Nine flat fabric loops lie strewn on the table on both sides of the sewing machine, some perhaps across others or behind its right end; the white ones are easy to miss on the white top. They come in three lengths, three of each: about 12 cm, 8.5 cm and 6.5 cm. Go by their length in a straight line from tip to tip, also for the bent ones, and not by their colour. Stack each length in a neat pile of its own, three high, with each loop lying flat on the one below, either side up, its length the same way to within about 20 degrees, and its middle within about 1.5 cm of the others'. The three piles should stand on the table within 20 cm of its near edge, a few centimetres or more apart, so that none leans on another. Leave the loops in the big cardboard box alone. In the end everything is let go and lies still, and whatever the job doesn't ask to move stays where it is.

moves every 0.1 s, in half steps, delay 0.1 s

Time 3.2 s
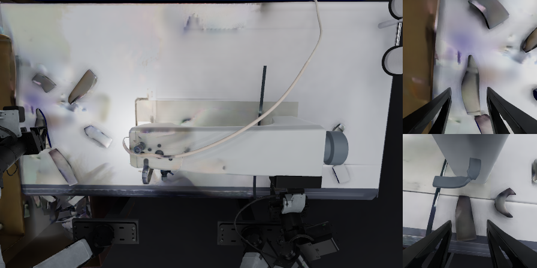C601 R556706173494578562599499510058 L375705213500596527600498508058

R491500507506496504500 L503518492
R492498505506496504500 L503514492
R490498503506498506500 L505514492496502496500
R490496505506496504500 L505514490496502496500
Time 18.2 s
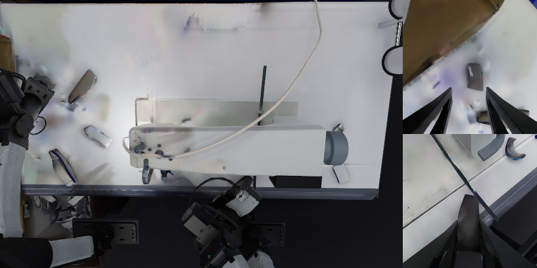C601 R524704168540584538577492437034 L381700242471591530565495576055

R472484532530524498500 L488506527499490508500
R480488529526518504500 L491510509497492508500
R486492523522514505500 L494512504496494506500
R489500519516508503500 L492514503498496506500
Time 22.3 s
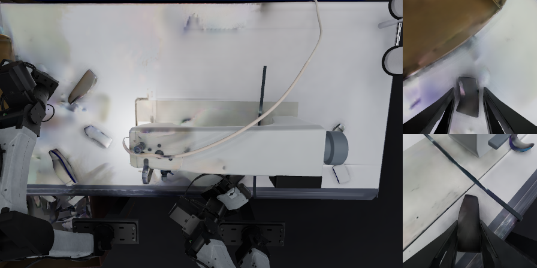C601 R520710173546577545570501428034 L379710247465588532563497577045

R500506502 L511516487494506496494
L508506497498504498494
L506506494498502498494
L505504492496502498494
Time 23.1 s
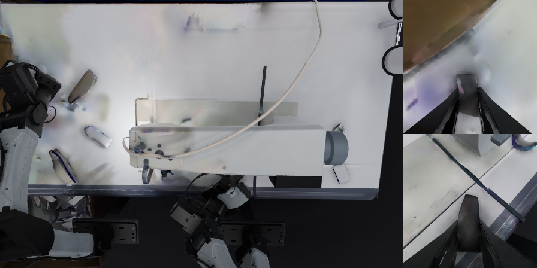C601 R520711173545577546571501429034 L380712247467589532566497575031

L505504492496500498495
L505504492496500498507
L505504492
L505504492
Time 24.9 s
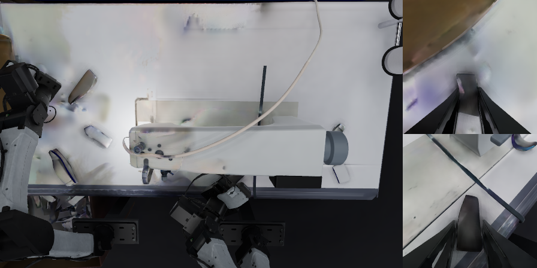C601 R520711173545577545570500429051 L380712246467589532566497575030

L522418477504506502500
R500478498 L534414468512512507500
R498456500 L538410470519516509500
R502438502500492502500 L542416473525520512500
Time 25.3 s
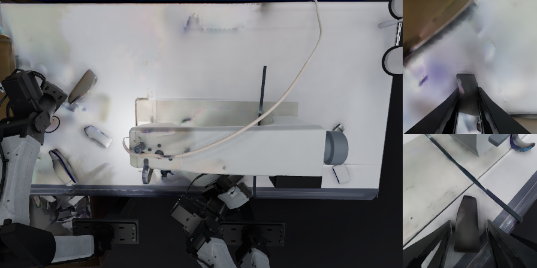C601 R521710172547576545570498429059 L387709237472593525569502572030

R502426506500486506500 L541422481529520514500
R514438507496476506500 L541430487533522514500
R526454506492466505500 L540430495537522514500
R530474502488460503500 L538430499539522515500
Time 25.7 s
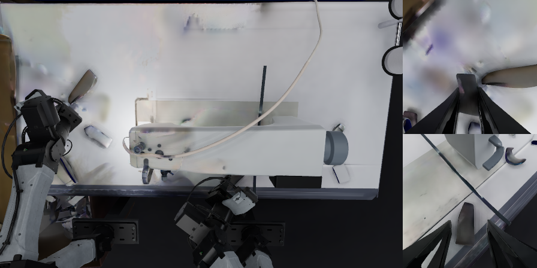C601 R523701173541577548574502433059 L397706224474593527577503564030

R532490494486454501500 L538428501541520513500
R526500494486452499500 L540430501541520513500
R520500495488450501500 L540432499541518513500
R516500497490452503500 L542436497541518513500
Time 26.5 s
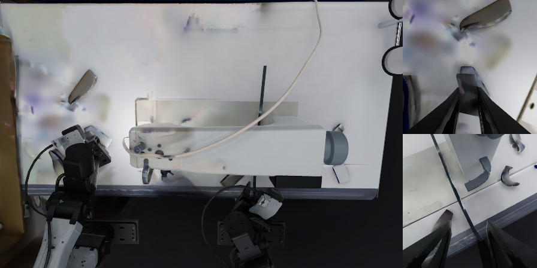C601 R539699171526582551590499456059 L417703204481589541591500541030

R506492500498456504500 L543442493540508509500
R506490506500456506500 L545444489540506507500
R505486510504454506500 L545448485538502505500
R507484516508454507500 L545452481534500502500
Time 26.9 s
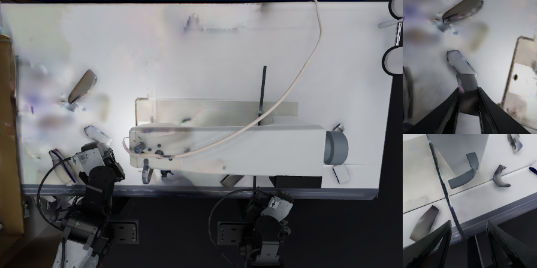C601 R546700167522585547593497463059 L427701196485585550596500528030

R506480524514452505500 L545454479532498502500
R510474531518450503500 L547456479532494500500
R516472535518450501500 L548458477532494500500
R527466540522450499500 L549458479532492498500
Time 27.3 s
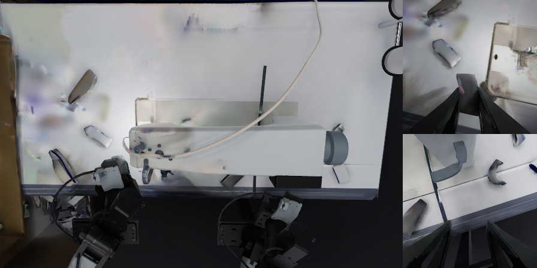C601 R551702164514589544596499471059 L438700187489583555598502518030

R539456549526450496500 L549458479530490496500
R560446558533448490500 L555458484530490494500
R578442561535448484500 L561460488529490492500
R592446562535448482500 L574456495527490488500
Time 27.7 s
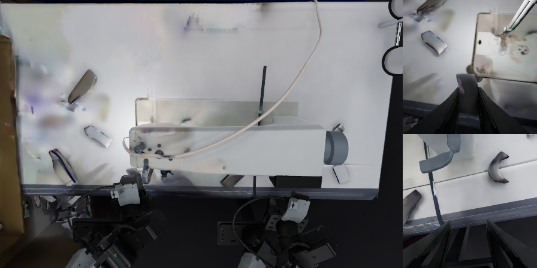C601 R556703163501591542598507482059 L447700178490580559599505511030

R600450561533450480500 L584452502525492484500
R604452563532450478500 L592454506521492483500
R606456559530454478500 L596458508515494483500
R606460559526456478500 L599462513511496483500
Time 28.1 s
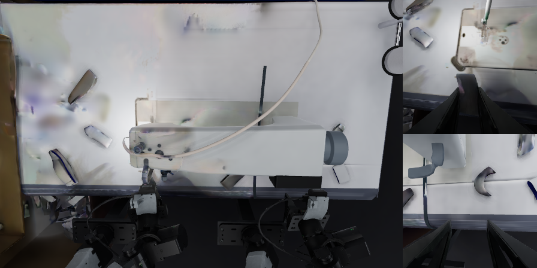C601 R568701166490589544599511501059 L459700172491580560600505507030

R605466555523460480500 L603466515507498482500
R601472555519460483500 L607472517499502482500
R599476553517462485500 L611478515495504484500
R593480550515464489500 L613484518489506483500
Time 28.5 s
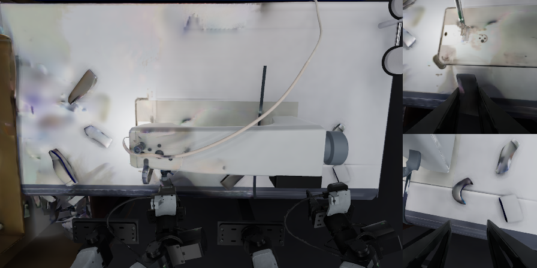C601 R583700171486589544598506519059 L472699172494582557600504505030

R583484544513466491500 L609490517487506485500
R558484534510476495500 L585488518491506487500
R548488529508478495500 L573492519493506487500
R542492525508480497500 L565494522495506490500
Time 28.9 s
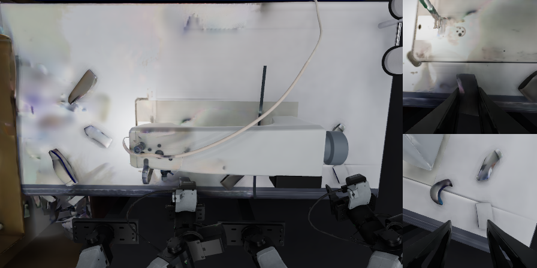C601 R595701176482589543595503533059 L484701171497587549600502502030

R546496525506482496500 L566496526495504490500
R539496523506486496500 L558492528499504490500
R527498518506490496500 L544494527503502488500
R517500517508492497500 L534494526507500488500
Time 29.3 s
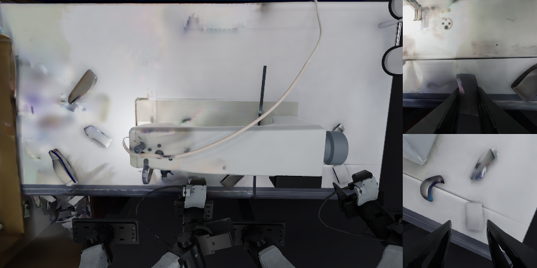C601 R600702177480589540592503539059 L489705171498590543600503499030

R515502517508494497500 L532496530509500487500
R515504517508496497500 L534500530511498487500
R517504519508496497500 L532502532511498485500
R519506519510496495500 L528504530511498487500
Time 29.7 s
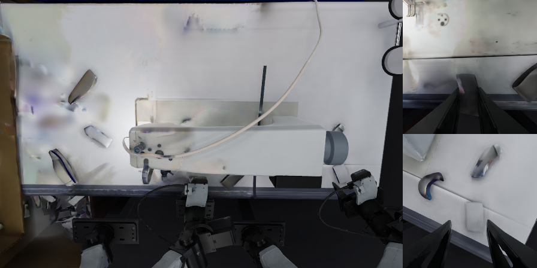C601 R600704177478589539591504541059 L490706171498591542600503498030

R521506521510496495500 L526504530511498487500
R523502522511498493500 L528498530511498487500
R521498521511498493500 L528494530511498487500
R521494521511498493500 L528490530511498487500
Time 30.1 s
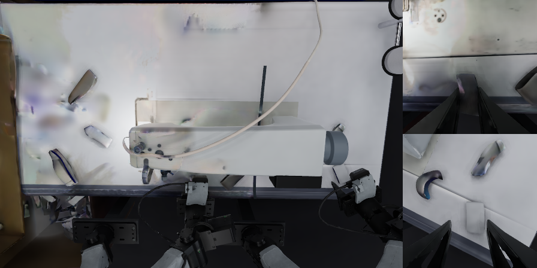C601 R600706177477589539591505542059 L490709171498591542600503498030

R519494519511498493500 L526488530511498487500
R519494519510498495500 L524488530511498489500
R519494519510498495500 L522488526511498491500
R517494519510498495500 L517490521509500493500
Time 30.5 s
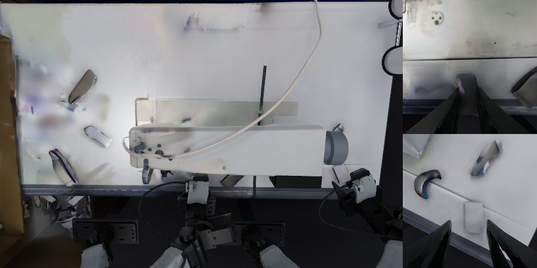C601 R600706177478589539591504542059 L492709172500591542600500499030

R515492519510500495500 L513490515508500495500
R509490517508500497500 L509490513506500496500
R505492512506500498500 L505492508
R501494508 L504494504
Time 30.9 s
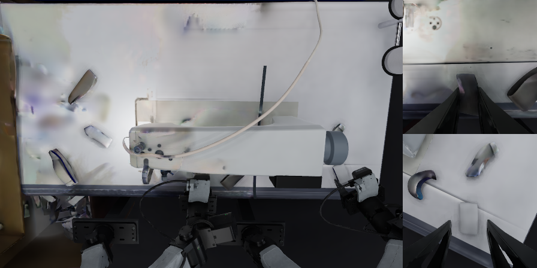C601 R602706179480589541590501543059 L493708174502589545600498499030

R498496504 L502494502
L504494502
L504496500
L504496500
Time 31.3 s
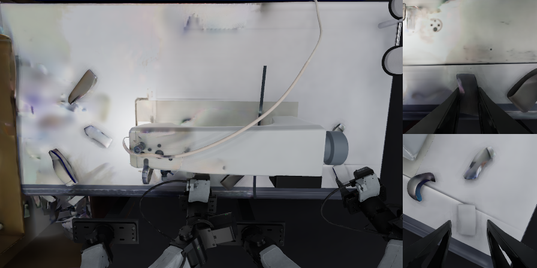C601 R603705180480588543590500543059 L493708174502589545600498499030

hold
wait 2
R496510498500502502495 L502504502500504500500
R494518498500502502495 L502508504500506500500
R492526497 L502510504500508500500
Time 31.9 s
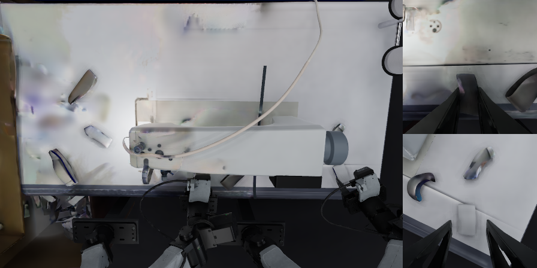C601 R603705180480588543590500543056 L493708175503589546600498498029

R488532497 L500514504500510500500
R486534495 L498516500498510502500
R488534495 L492520497498508502500
R488534495 L486524493496504504500
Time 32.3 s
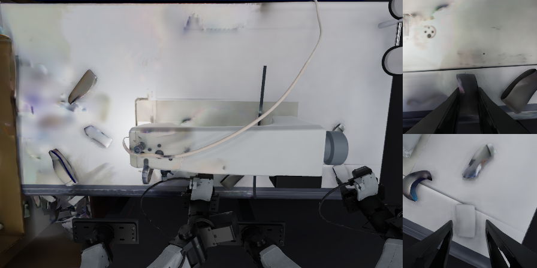C601 R603707180481588543590498543054 L495707176506588547600496495029

R488534497 L485526491496502504500
R488528497498502504495 L487524491496502504500
R488524495498502504495 L485524491496502506500
R488518495498502506494 L483524489496502506500
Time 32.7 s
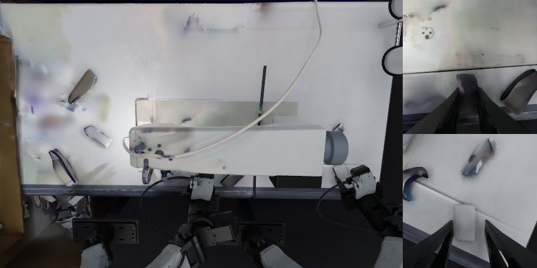C601 R603710180482588544590498543051 L496708177507588547600496494029

R488516495498502506494 L483524489496502506500
R488516495498502506494 L483524489496502506500
R488516495498502506494 L483522489496500506500
R488514495498502506494 L487518491496500506500
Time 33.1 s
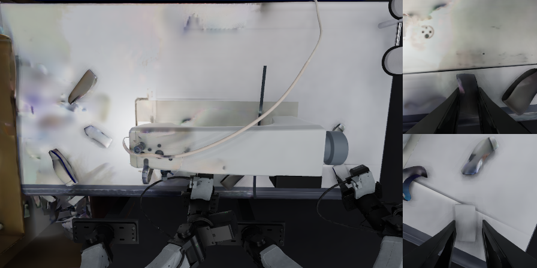C601 R603710180482588544590498543043 L495709176506588547600496493029

R490510495498502506494 L494512494
R496504498498502502494 L496506494
R498502500500502502494 L498504496
R498500500500502500494 L498502496
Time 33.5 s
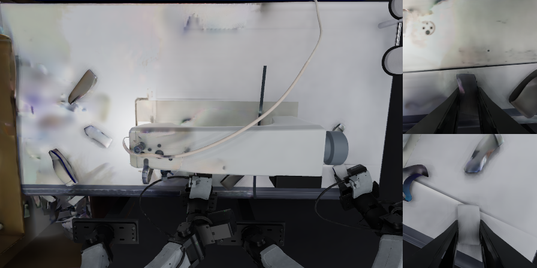C601 R602712179480588543591500542034 L494710176504588546600498493029

R500500500500500500494
R500500500500500500494
R500500500500500500494
R500500500500500500495
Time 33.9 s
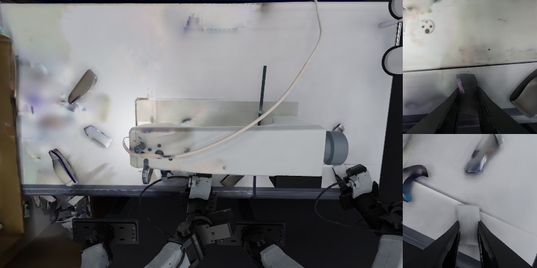C601 R602712179480588543591501541030 L494711176505589546600498493029

R500500500500500500495
R500498500500500500507
hold
hold
hold
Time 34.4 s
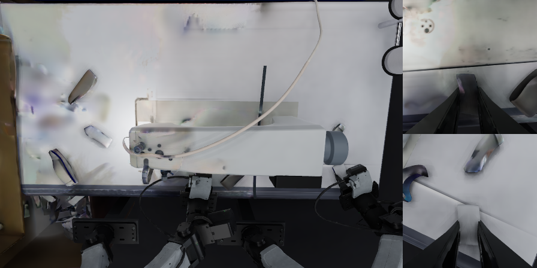C601 R602712179480588543591501541030 L494711175505589546600498493029

R500478500 L502498500500500498526
R500456500 L502498500500500498526
R492436497 L502498500500500500515
R486414495
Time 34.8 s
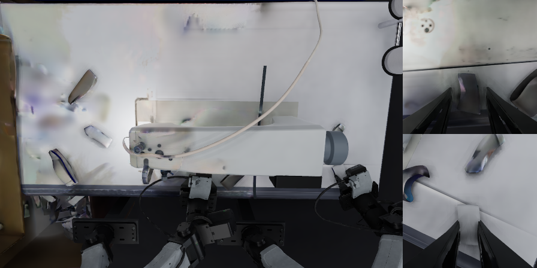C601 R601711179479588542591502541030 L493711175505589545600498493055

R469412490502504496500 L502474500
R449422485504508496500 L502452500
R427444477504510500500 L488430499504502498500
R412464474504512504500 L480412499510504495500
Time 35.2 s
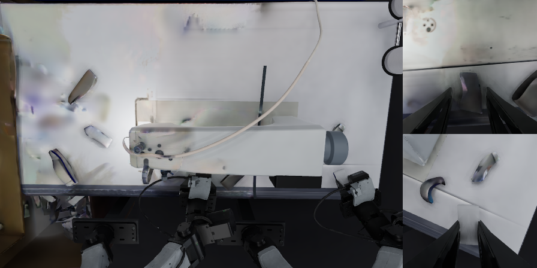C601 R597702177482588544592499539030 L493710175503589545600500493055

R415472476504512504500 L456412495520508493500
R419474479504512502500 L430430493526510496500
R423474483504512500500 L406456496530512504500
R423476485504512498500 L409464506532512502500
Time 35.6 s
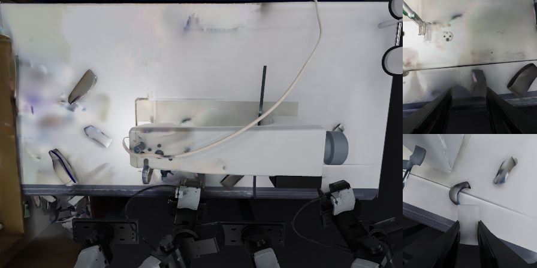C601 R583699172482587546594501534030 L485700173508586550600496491055

R421478487504512498500 L417464517532514498500
R421478487504512500500 L424462523530514494500
R419482489502512502500 L428462531528516494500
R417484488502512502500 L427466537528514496500
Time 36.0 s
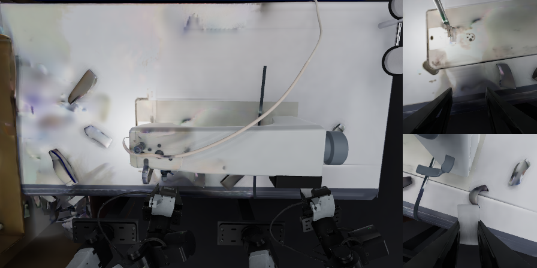C601 R570697170487587548596499529030 L469699172511581557599497484055

R414486492500514504500 L427470541524516498500
R414488492498516504500 L429474541520518497500
R416490492496516504500 L437476548514522499500
R420494491494518504500 L445482548510526499500
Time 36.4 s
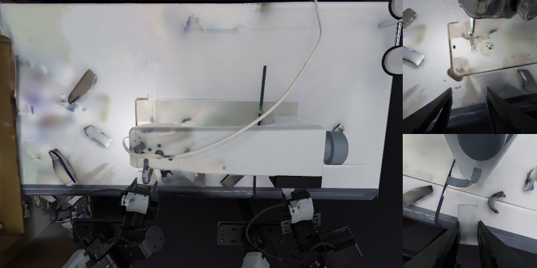C601 R556695170488585551597498526030 L454696178513576564598497483055

R429498489492522503500 L456484553504532500500
R437502488490524501500 L464486554500536500500
R449502491490526501500 L476482561498542500500
R460502491492528499500 L484480567498544498500
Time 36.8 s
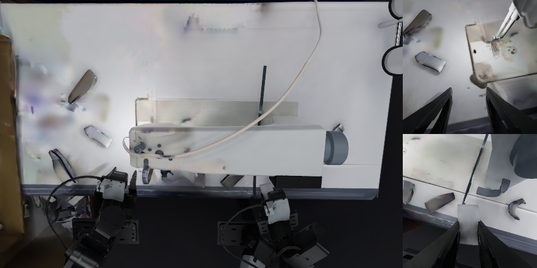C601 R541693170486585551596500527030 L439697185513578561598498482055

R472502496494532498500 L491472580500544498500
R478500501496532494500 L494460594504544496500
R482500507499532492500 L493454602506544496500
R485496513503532490500 L487452605508540499500
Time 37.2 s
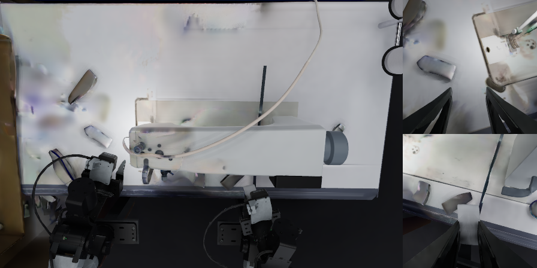C601 R531695168484588545597504525030 L432701193517586548596496473055

R485492521509534491500 L483460605506538500500
R480488531513536491500 L478468597502536502500
R471486538514536493500 L474476590496534504500
R461484546516536493500 L472482584494532504500
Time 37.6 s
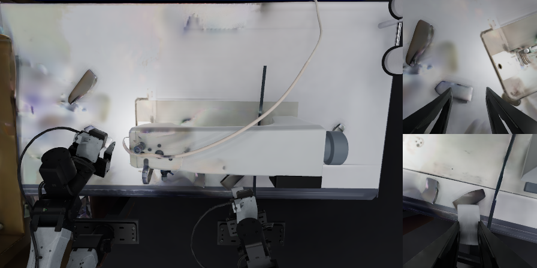C601 R523697166487591540597504522030 L426698208522588542592496462055

R450478553520538497500 L471486580490530505500
R440470560526538500500 L469490576488530505500
R429462567530536504500 L467492574488528505500
R419458569532534508500 L465496570486528505500
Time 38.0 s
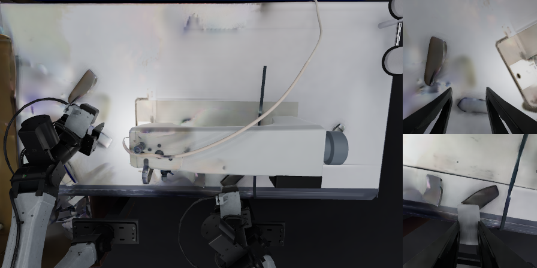C601 R515701165497594535599497516030 L419698223522591534588497452055

R415462567531530510500 L464500566486526505500
R416464565529528512500 L466502562484526505500
R436466558527522512500 L478502537488520503500
R442468554527520512500 L480506527488518503500
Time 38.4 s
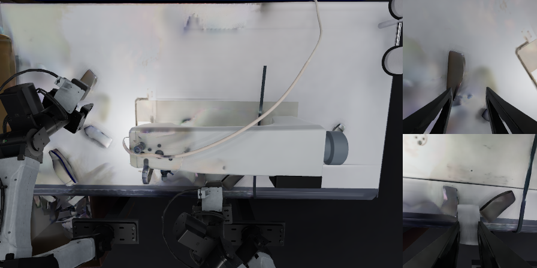C601 R504701168502593536600495507030 L413699236521594527583498444055

R451474549525516510500 L481508519488516505500
R451480545524512508500 L476508530490514505500
R455478543524510508500 L476510524490512505500
R465480542526508508500 L481514513492508503500
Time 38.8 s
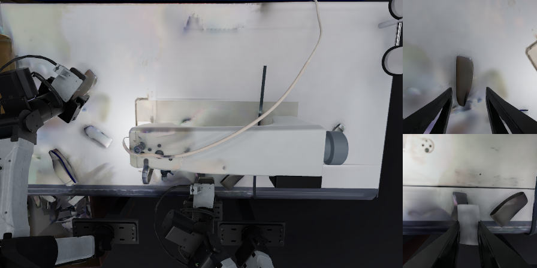C601 R498703170504593537600496501030 L410700241520595522580497440055

R473482540524506508500 L488516503494508502500
R479484539524506508500 L490516501496506502500
R486490535522504505500 L492516503496506502500
R492496532520504503500 L492518505
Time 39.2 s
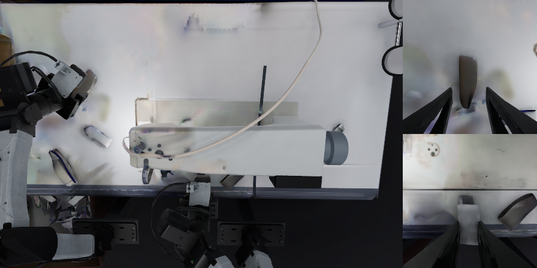C601 R495704171502592539600499500030 L409702242520596519578496438055

R496500528518504501500 L491518507
R498498528518504499500 L491514509
R498492528518504499500 L491508511
R498488528518504499500 L491504511
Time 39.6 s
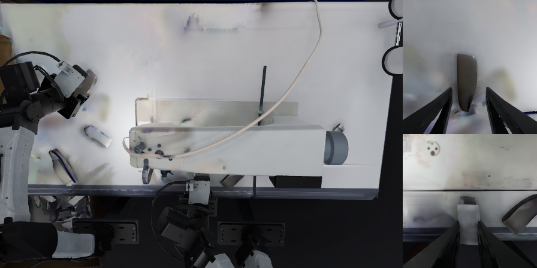C601 R495706172501592539600499499030 L409705241520597516578495437055

R500486526518504499500 L491502511
R500486526518504499500 L491500511
R502486524518502499500 L491500511
R502484524518502499500 L491500511
